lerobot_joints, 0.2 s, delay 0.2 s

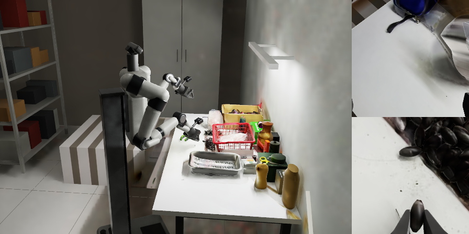R joints 28 11 -32 -137 -17 69 -4, 422 -4 44, 58 27 -77, 41 -91 -1, 11. L joints 6 7 27 -143 30 89 19, 503 344 230, 70 25 -67, 33 -95 0, 89. Torso joints 703. Base. Camera -346 -1672 866, 33 88 -34, 94 -35 0
{"right_j1.pos": 28.4, "right_j2.pos": 10.6, "right_j3.pos": -31.8, "right_j4.pos": -136.6, "right_j5.pos": -17.2, "right_j6.pos": 68.9, "right_j7.pos": -3.9, "right_grip.pos": 12, "left_j1.pos": 6.3, "left_j2.pos": 6.7, "left_j3.pos": 27.0, "left_j4.pos": -143.1, "left_j5.pos": 30.5, "left_j6.pos": 89.4, "left_j7.pos": 19.4, "left_grip.pos": 99, "t1.pos": 702.8, "forward.pos": 0.0, "left.pos": 0.0, "turn_left.pos": 0.0}

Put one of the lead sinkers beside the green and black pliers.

{"right_j1.pos": 25.3, "right_j2.pos": 13.9, "right_j3.pos": -38.7, "right_j4.pos": -134.8, "right_j5.pos": -17.5, "right_j6.pos": 68.1, "right_j7.pos": -5.8, "right_grip.pos": 0, "left_j1.pos": 6.3, "left_j2.pos": 6.7, "left_j3.pos": 27.0, "left_j4.pos": -143.1, "left_j5.pos": 30.5, "left_j6.pos": 89.4, "left_j7.pos": 19.4, "left_grip.pos": 99, "t1.pos": 702.8, "forward.pos": 0.0, "left.pos": 0.0, "turn_left.pos": 0.0}
